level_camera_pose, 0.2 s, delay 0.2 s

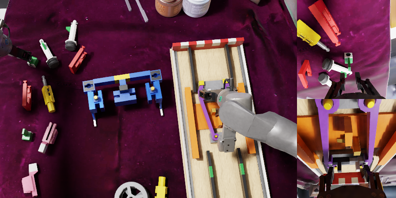R 195 1056 375, -4 87 50, -100 0 -9, 63. L -359 1027 470, 8 97 24, -95 0 31, 23. Camera 1113, 0 95 32, 100 0 0
R549764344496587550400500491063 L410757368508597524405500531023

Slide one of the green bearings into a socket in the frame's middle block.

R549764344496587550400500491064 L411763369509597525405500532021
